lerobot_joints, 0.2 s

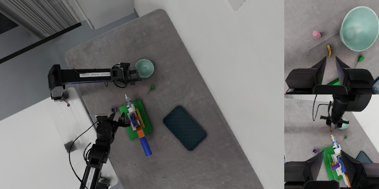R joints 50 89 72 -28 3 -21, 295 21 186, 49 47 -73, 85 -44 29, 49. L joints -19 119 96 -54 -7 -77, 430 186 57, 21 8 -97, 83 -53 14, 25. Camera 413 -17 936, 5 10 -99, 88 -47 0
{"right_j1.pos": 50.0, "right_j2.pos": 88.6, "right_j3.pos": 71.8, "right_j4.pos": -28.4, "right_j5.pos": 2.7, "right_j6.pos": -20.6, "right_grip.pos": 57, "left_j1.pos": -18.7, "left_j2.pos": 119.1, "left_j3.pos": 95.8, "left_j4.pos": -54.4, "left_j5.pos": -7.2, "left_j6.pos": -76.6, "left_grip.pos": 29}

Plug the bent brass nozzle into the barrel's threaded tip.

{"right_j1.pos": 50.0, "right_j2.pos": 88.6, "right_j3.pos": 71.8, "right_j4.pos": -28.4, "right_j5.pos": 2.7, "right_j6.pos": -20.6, "right_grip.pos": 58, "left_j1.pos": -18.8, "left_j2.pos": 120.2, "left_j3.pos": 96.6, "left_j4.pos": -55.5, "left_j5.pos": -8.6, "left_j6.pos": -77.4, "left_grip.pos": 28}
